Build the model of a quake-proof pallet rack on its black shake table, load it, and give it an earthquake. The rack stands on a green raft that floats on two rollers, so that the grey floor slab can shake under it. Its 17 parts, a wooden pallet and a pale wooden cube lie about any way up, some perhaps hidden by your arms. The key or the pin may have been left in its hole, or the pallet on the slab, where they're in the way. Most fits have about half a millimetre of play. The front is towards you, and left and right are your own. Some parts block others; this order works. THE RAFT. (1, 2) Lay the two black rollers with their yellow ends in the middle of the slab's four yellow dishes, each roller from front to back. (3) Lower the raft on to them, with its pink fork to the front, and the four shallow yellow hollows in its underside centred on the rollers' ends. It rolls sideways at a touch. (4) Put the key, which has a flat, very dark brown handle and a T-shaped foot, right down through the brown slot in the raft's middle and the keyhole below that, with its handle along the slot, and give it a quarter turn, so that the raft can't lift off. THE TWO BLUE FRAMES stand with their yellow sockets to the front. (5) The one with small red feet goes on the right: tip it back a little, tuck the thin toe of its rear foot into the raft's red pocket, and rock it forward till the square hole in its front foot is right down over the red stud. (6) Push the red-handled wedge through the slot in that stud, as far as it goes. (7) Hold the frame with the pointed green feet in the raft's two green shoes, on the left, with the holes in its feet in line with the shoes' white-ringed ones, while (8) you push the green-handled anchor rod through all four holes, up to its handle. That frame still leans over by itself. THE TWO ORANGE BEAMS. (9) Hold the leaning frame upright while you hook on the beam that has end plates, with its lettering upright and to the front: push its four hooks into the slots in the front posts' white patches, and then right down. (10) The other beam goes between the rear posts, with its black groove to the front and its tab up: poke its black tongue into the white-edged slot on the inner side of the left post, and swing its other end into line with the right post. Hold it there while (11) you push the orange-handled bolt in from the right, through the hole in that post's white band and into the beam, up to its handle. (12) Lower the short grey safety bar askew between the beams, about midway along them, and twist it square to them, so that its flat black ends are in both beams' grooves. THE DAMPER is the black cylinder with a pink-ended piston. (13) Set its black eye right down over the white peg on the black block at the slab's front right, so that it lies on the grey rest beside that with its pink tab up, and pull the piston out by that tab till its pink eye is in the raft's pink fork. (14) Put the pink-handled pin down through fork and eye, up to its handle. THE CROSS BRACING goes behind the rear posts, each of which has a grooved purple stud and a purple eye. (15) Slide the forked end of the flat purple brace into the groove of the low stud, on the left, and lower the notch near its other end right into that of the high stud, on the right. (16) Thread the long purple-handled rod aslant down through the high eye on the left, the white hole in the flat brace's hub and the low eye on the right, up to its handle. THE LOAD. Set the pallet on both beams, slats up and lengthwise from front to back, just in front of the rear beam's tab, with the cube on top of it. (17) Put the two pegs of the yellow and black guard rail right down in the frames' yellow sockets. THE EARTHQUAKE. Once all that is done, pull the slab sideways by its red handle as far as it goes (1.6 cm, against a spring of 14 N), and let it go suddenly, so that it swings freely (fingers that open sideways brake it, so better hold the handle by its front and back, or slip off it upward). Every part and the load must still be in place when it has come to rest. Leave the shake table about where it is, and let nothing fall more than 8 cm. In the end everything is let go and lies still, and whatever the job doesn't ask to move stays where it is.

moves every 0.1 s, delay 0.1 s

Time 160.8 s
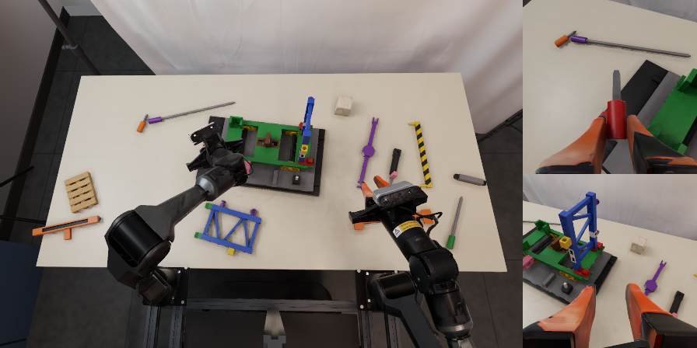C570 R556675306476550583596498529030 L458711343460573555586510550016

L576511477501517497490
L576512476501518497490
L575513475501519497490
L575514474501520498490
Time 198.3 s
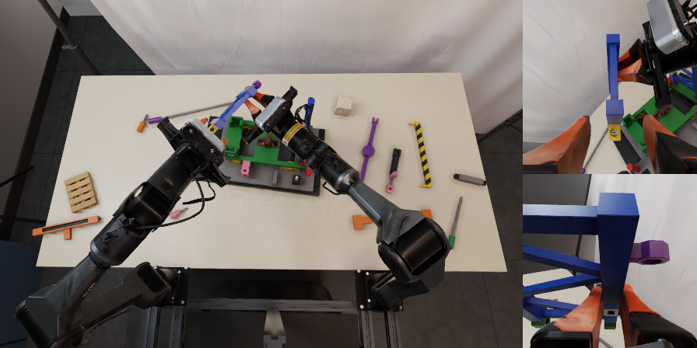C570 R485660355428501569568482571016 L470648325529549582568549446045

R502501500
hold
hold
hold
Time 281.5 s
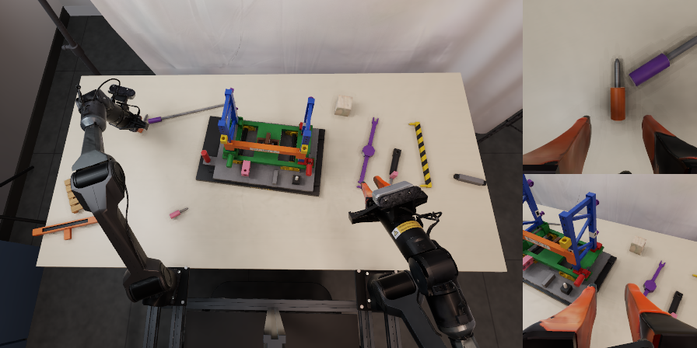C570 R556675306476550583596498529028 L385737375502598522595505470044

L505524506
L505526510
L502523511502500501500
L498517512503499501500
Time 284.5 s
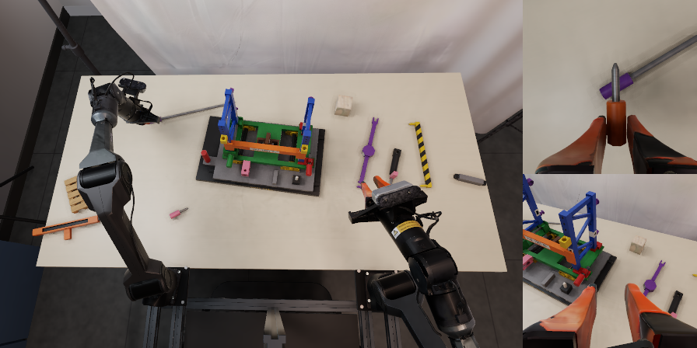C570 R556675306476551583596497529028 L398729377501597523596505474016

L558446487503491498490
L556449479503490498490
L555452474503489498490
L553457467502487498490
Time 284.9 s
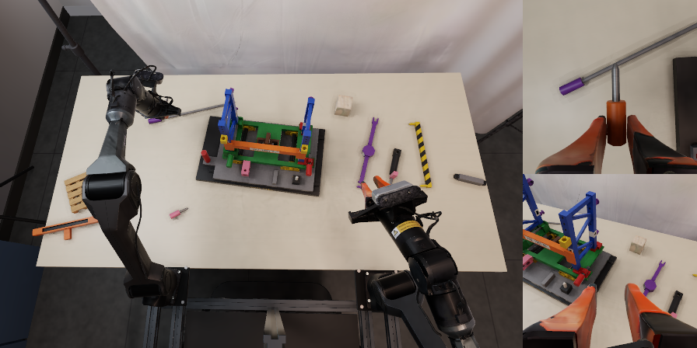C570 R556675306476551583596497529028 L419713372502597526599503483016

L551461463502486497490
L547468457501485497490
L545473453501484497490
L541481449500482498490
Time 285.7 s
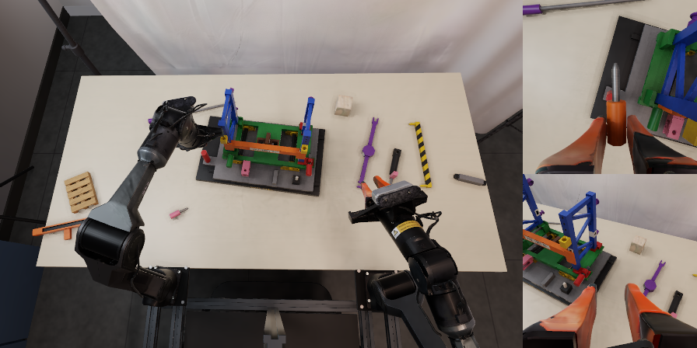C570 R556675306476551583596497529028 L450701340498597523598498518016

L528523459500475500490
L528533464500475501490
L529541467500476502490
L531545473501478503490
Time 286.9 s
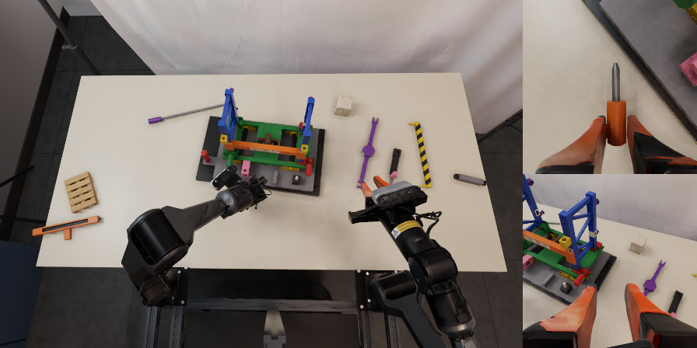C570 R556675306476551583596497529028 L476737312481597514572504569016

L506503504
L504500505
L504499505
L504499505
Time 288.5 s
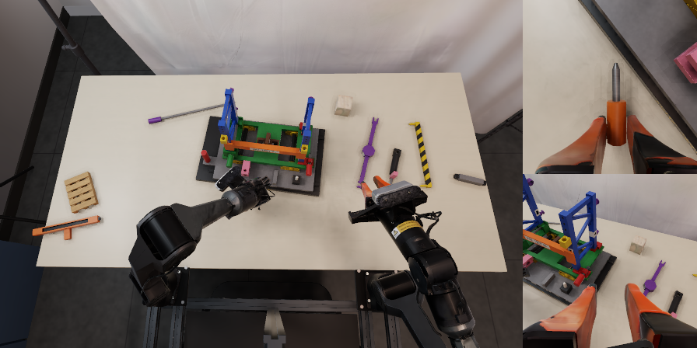C570 R556675306476551583596497529028 L479742313482597516571501571016

L498513498499499500490
L497508498
L497505498
L496503498
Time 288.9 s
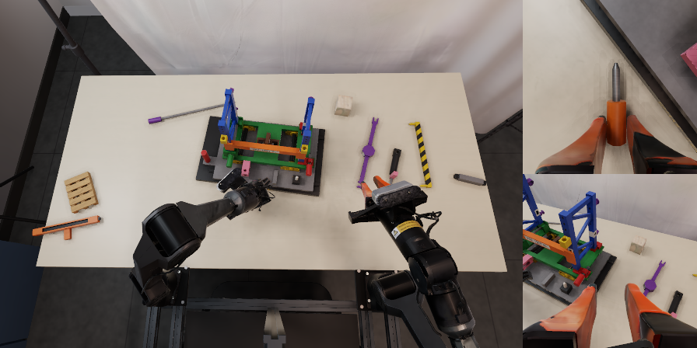C570 R556675306476551583596497529028 L480745314483597516571501571016

L496502497
L496502497
L495502497
L496502498
L498501499
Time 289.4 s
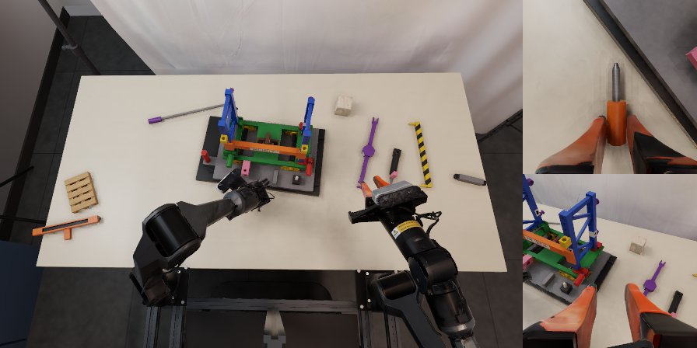C570 R556675306476551583596497529028 L479745313482597516571501571016

hold
L500500500500500500514
L500500500500500500514
L500500500500500500511
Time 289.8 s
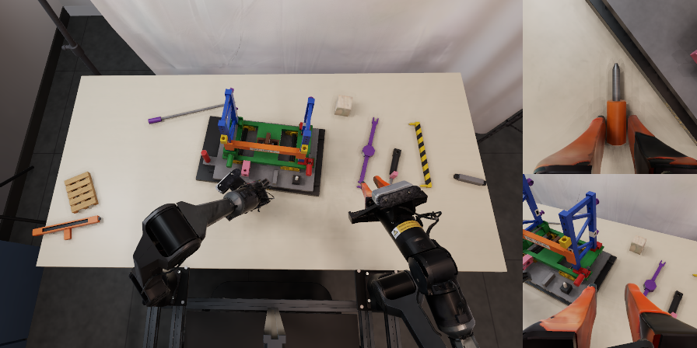C570 R556675306476551583596497529028 L479746313482597515571502571023

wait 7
L503489498
L506479497500499499500
L507469495
L509462493
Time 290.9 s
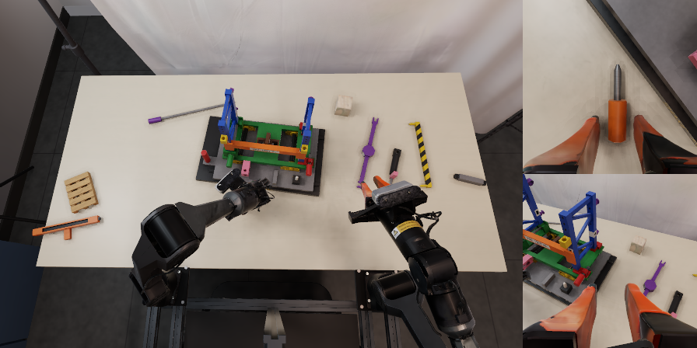C570 R556675306476551583596497529028 L479743313482597515570502572028

L497468493499499500500
L485475494497498502500
L467482497495494503519
L452485499493491504519
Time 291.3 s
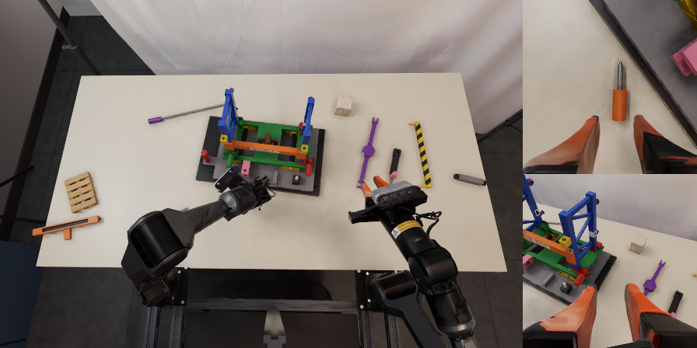C570 R556675306476551583596497529028 L478734311482597514568503573033

L438487500492487504510
L431487499491485504500
L428488497491483503500
L428489496490482501500
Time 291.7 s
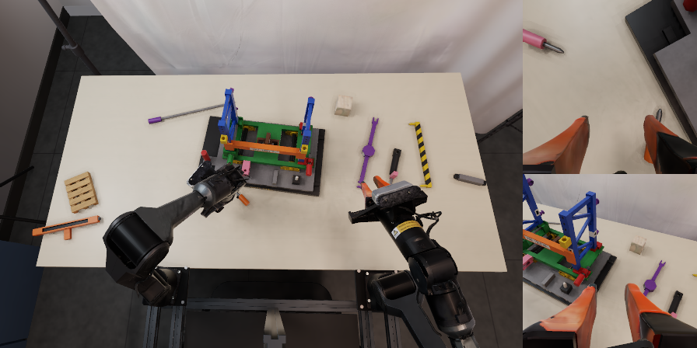C570 R556675306476551583596497529028 L462731312477597504558510581047

L430491494491481499500
L431491493492481498500
L433492492493481496500
L434493492494480495500
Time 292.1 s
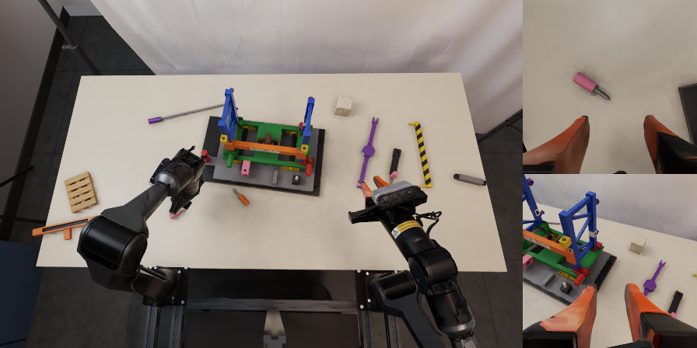C570 R556675306476551583596497529028 L438729311477597490538519591047

L435494495497480493500
L435494497499481493500
L435497499501482492500
L434498501504483492500
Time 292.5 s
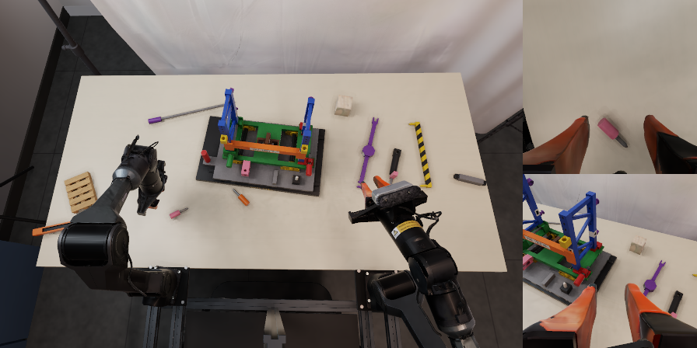C570 R556675306476551583596497529028 L412728310489597480514521597047

L432500499505484493500
L431502497506485494500
L430504494508487496500
L429505491509489497500
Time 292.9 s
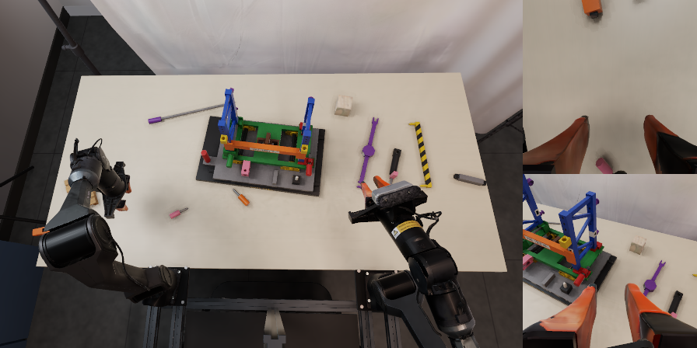C570 R556675306476551583596497529028 L392728309499598483497517598047

L430506487509491498500
L430507485510492499500
L437508483509494501500
L443509482508495502500
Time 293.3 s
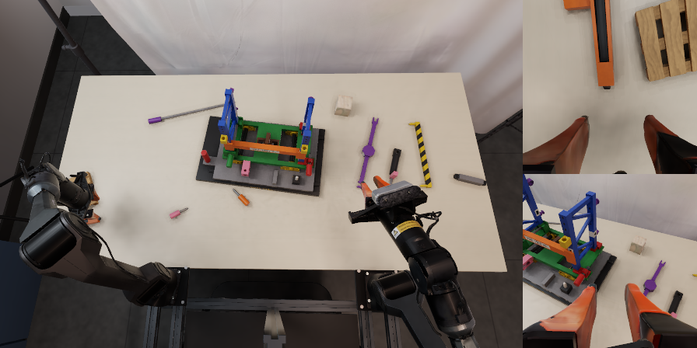C570 R556675306476551583596497529028 L369730304504600491483510598047

L453509485507497502500
L460508487506498502500
L473509490504500502500
L483509492
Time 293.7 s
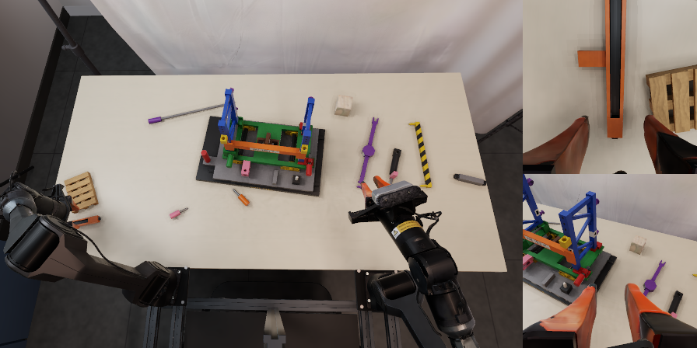C570 R556675306476551583596497529028 L352734296504600498477503597047

L491506496
L495503499
L498501501
hold
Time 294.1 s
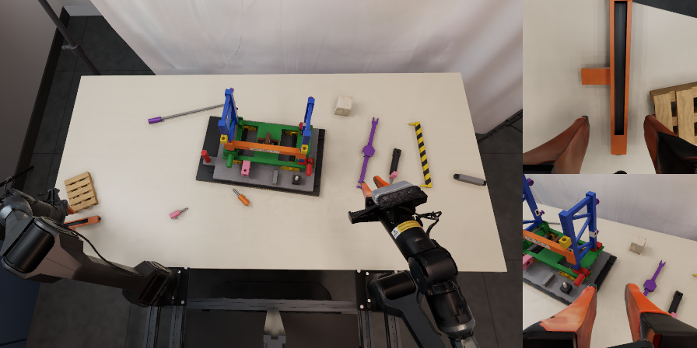C570 R556675306476551583596497529028 L349736294503600499477501597047

hold
hold
L501510501499501499500
L503518500497501499500
L502525500497501500500
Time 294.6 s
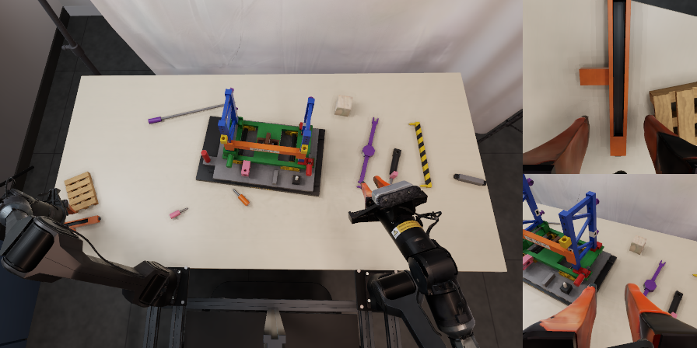C570 R556675306476551583596497529028 L349737295504600499478501597047

L502526501
L498521502
L495515504501500501500
L495508503
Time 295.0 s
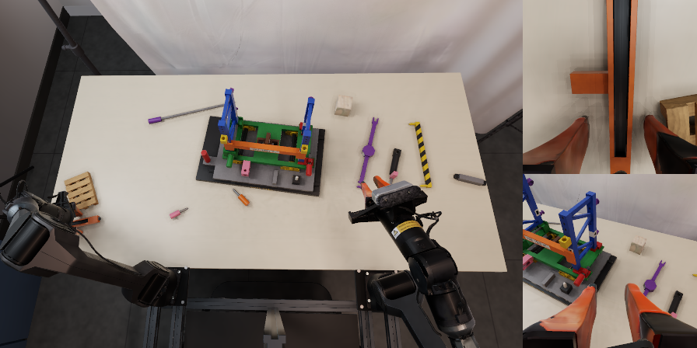C570 R556675306476551583596497529028 L350745295504600498478503598047

L497503502
L497500501
L498499501
L498499501500500501460
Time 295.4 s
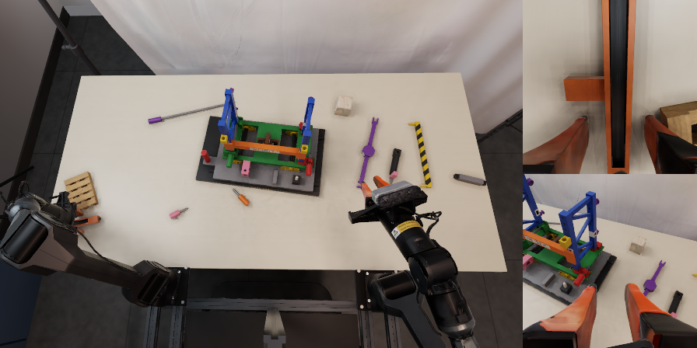C570 R556675306476551583596498529028 L349747295504600498478503598047

L498499501500500501460
L499499501500500501467
L499499501500500501481
L499499501500500500481
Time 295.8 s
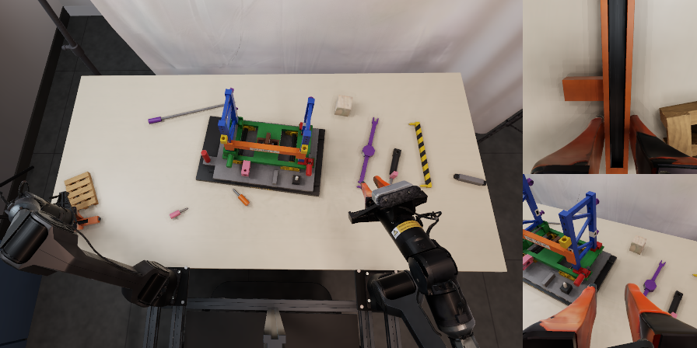C570 R556675306476551583596498529028 L349747295504600498478503598020

L499499501500500500481
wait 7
L500488501
L499475503501501501490
L501467505501503501490
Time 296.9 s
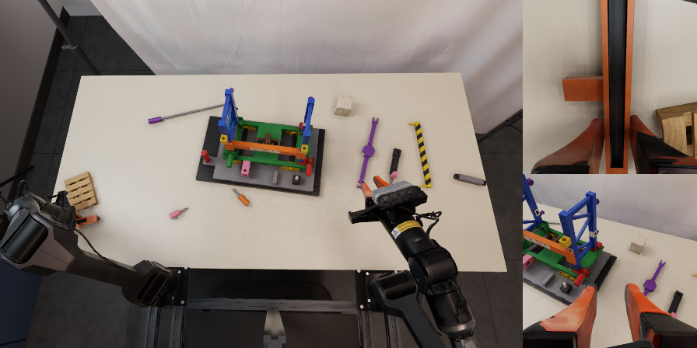C570 R556675306476551583596498529028 L348746296503600499478502598020

L502462506501505502490
L505466519502512506490
L507470530503519509490
L513471544503527512490
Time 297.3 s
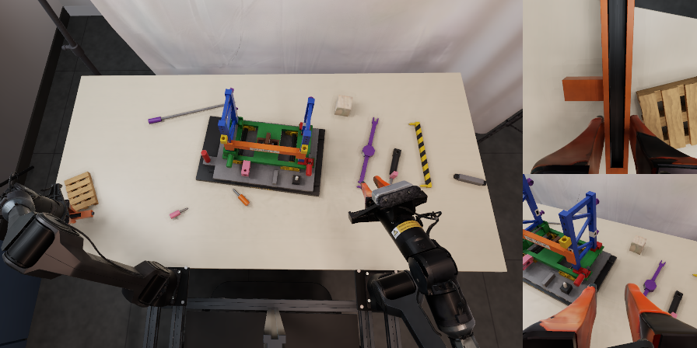C570 R556675306476551583596498529028 L348737298501600500482500598020

L517470551504532514490
L521468555505535516490
L522467556506536517490
L525467555506535517490
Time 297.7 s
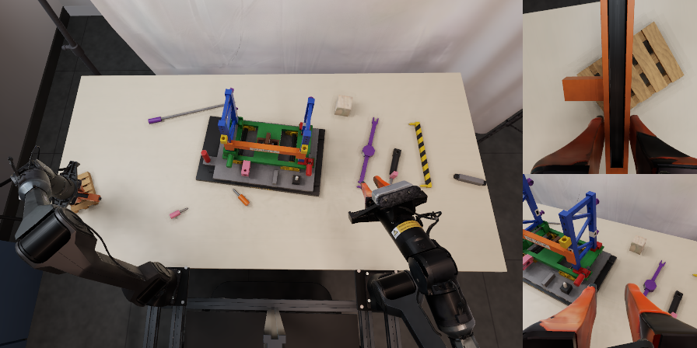C570 R556675306476551583596498529028 L356728316488599506520497598020

L527466554507535517490
L529465553508534518490
L531463552509534518490
L534461551510533519490
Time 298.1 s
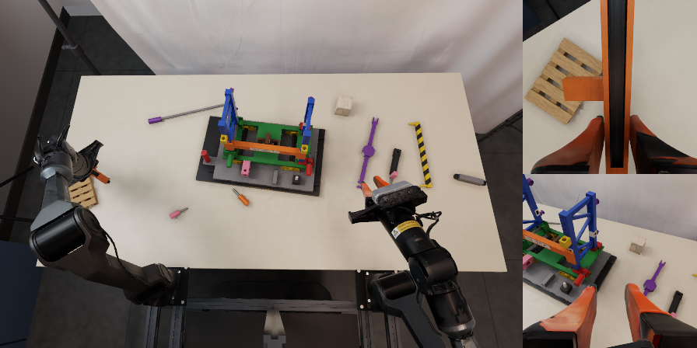C570 R556675306476551583596498529028 L366720333477595519556497583020

L537460549510533518490
L540458547511532518490
L541457545512532518490
L544456543513531519490
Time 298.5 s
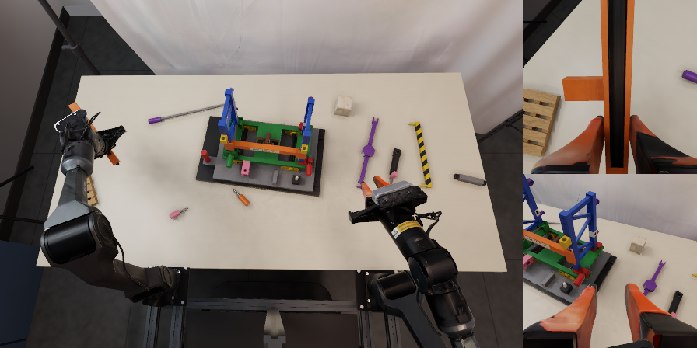C570 R556675306476551583596498529028 L379710348471588537582503557020

L545454541513531519490
L548453538514530518490
L550451536515530518490
L552451533516529518490
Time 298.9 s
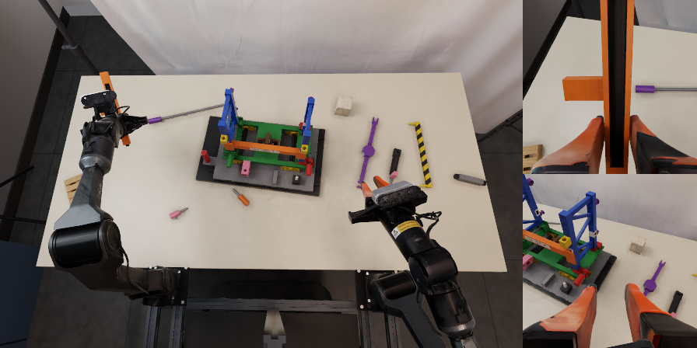C570 R556675306476551583596498529028 L394699360473578557595514527020

L553450531517529518490
L555449527518528518490
L556449524519528518490
L558449521520527517490
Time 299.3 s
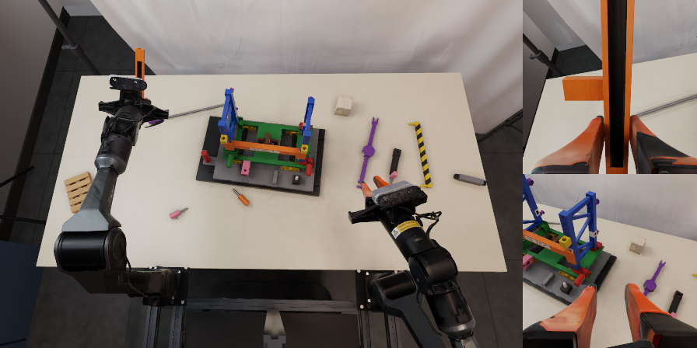C570 R556675306476551583596498529028 L412687370481564575595530499020

L560448518520527517490
L561451515521527517490
L563453513521527517490
R494497503497501506520 L564458510522527517490
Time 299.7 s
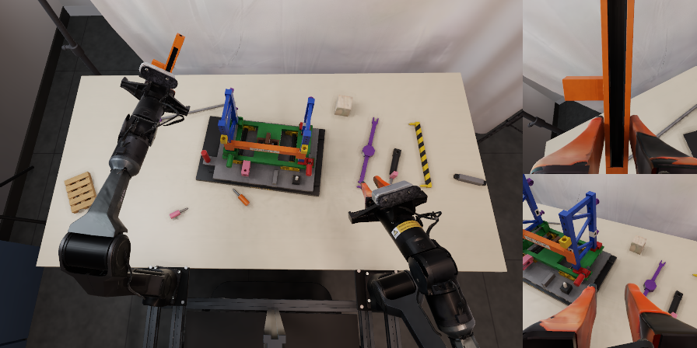C570 R556675306476551583596498529028 L431675377496547588585548478020

R488494507495502511520 L565461507522527516490
R481488512491504520510 L567469503522528516490
R477483515489507526500 L568477499521528516490
R473476520488509533500 L569485494521529515490
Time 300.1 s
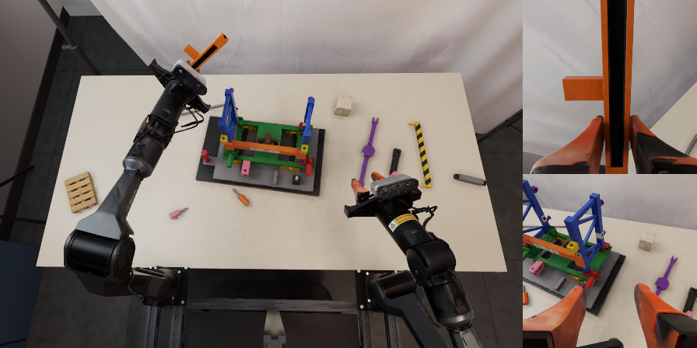C570 R552674308471553580596512527048 L452665379518527595565569468020

R472472523487511538500 L570491490520529513490
R470466527487511540500 L569497485520528511490
R469462530488511541500 L568500481521528510490
R467464531488510540500 L561503477519526508490
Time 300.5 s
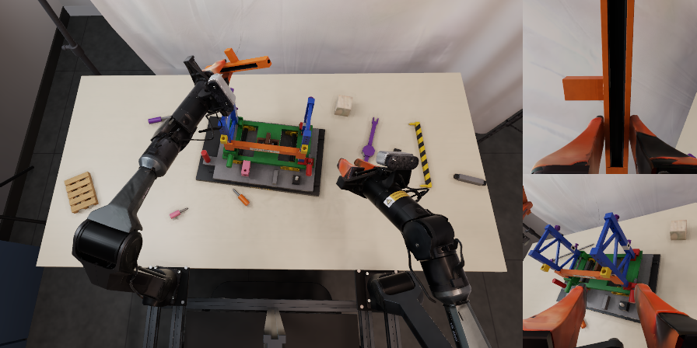C570 R542665316459550576585552512048 L474663377544512589542584467020

R465466532487509540500 L554504476518523506490
R464469533487508538500 L544504477515519504490
R463471534488507537500 L536504478512517502490
R464478533488505532500 L524502483509512500490
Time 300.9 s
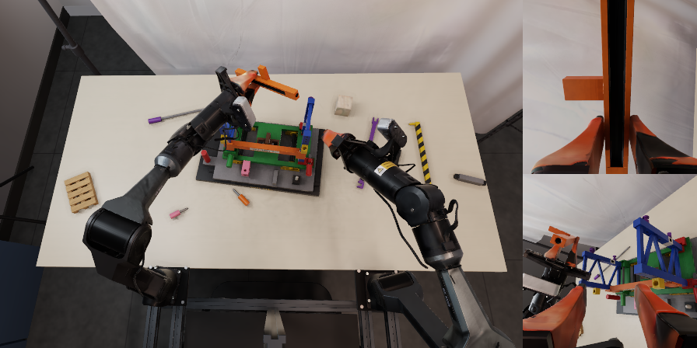C570 R531658327447543573556583492048 L492665371565502576528592474020

R467481530490505528500 L516501487506509499490
R471486526492504522500 L508499492503505499490
R475490522494503517500 L504498495502503499490
R484494516497502510500 L502498496
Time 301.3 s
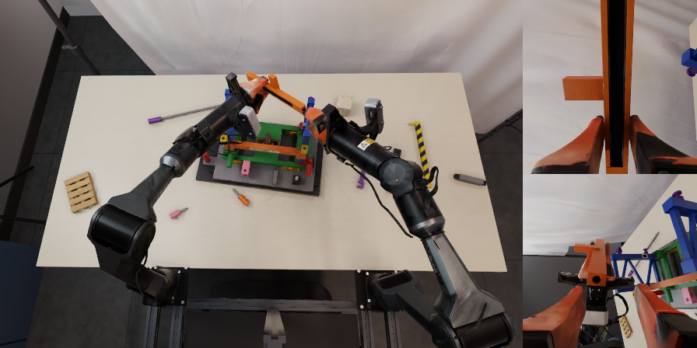C570 R520655337439536570529593478048 L497666368571498570525594477020

R491496512500502505500 L501498497
R496495507501501502500 L501499497
R498493504 L501499497
R499491502 L501499498
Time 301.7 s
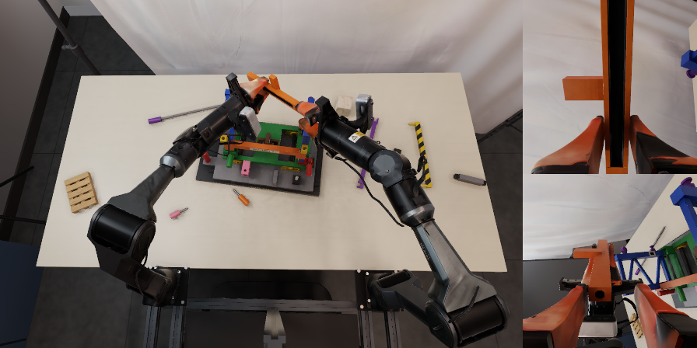C570 R517656340438535570524594474048 L497665367572497570525594477020

R499492501
R499493501
R499493501
R500494501
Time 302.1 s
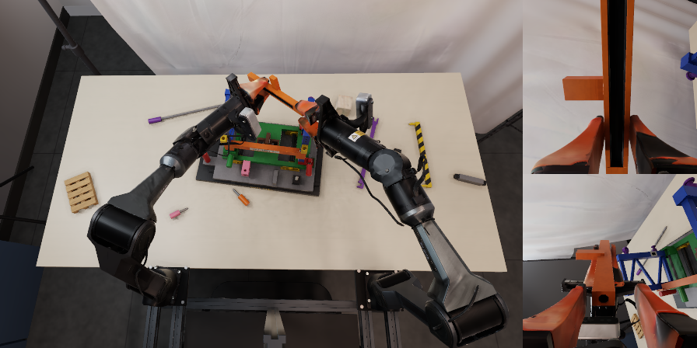C570 R517655340438535570524594475048 L497665367572497569526594478020

R500496500
hold
hold
R496500505502500500500
R492502510
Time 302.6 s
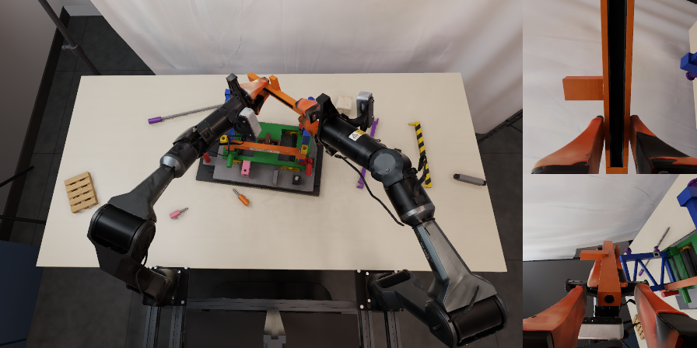C570 R517654341438534571523594476048 L497665367572497569526594478020

R488505515503499500500
R486506517
R487506515
R489505512500500500500
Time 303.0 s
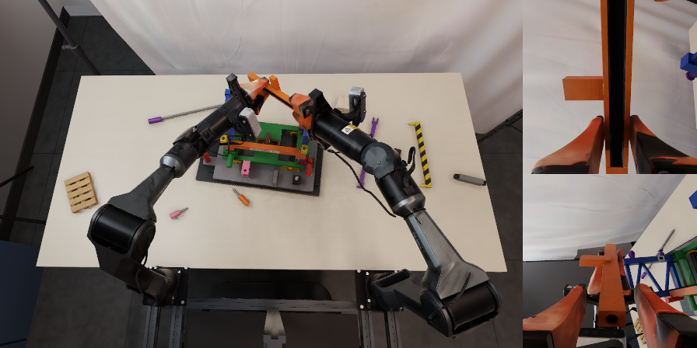C570 R513656346437532571523595477048 L497665367572497569526594478020

R493503507
R497501503
hold
hold
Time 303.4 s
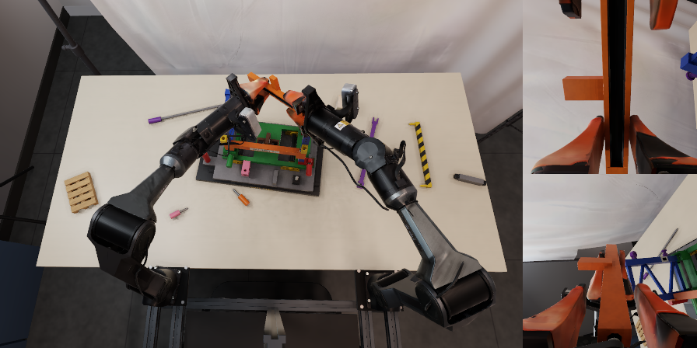C570 R510656348437532571522595477048 L497665367572497569526594478020

R500501501500500500460
R500501500500500500460
R500501500501500500467
R500500500501500500482
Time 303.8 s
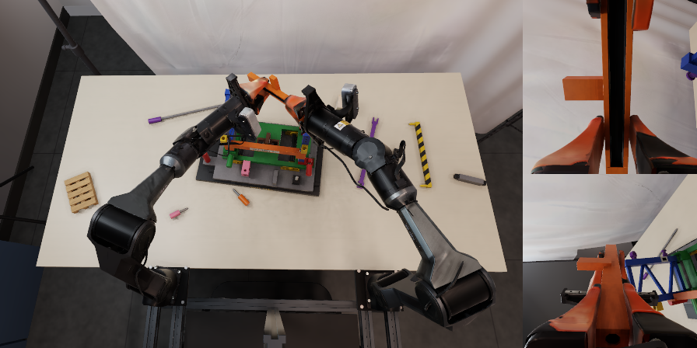C570 R510657348437532571522595477020 L497665367572497569526594478020

R500500500500500500482
R500500500500500500482
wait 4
L500500500499500500514
L500500500499500500514
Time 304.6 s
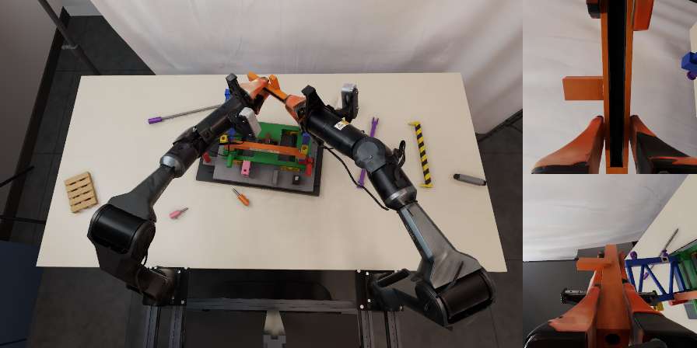C570 R510656348437532571522595478020 L497665367572496569526594478020

L500500500499500500511
hold
hold
hold
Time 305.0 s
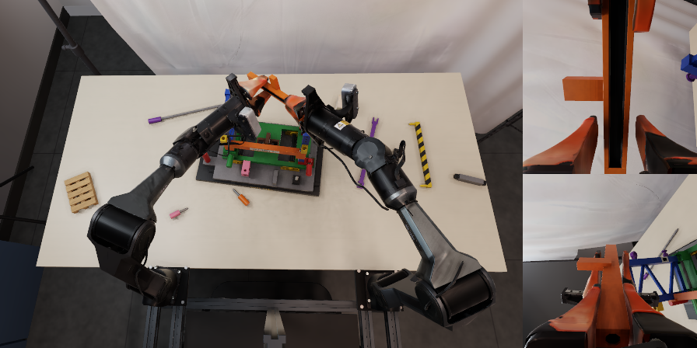C570 R510656348437532571522595478020 L497665367572497569527594477032

hold
hold
hold
hold
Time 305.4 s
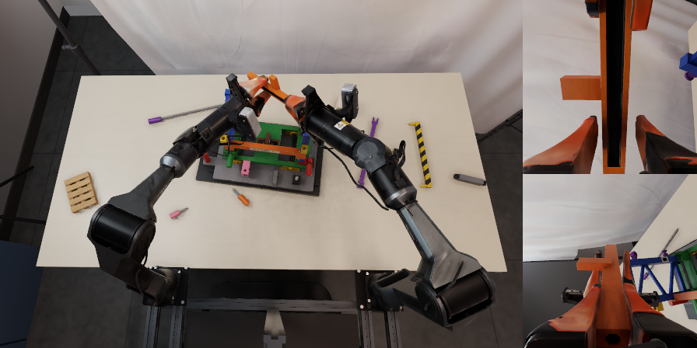C570 R510656348437532571522595478020 L497666367572497569526594476032

hold
L493496495502500500500
L485493491502499499500
L479495484
L475498480
R507504502499500498490 L480503480496498499500
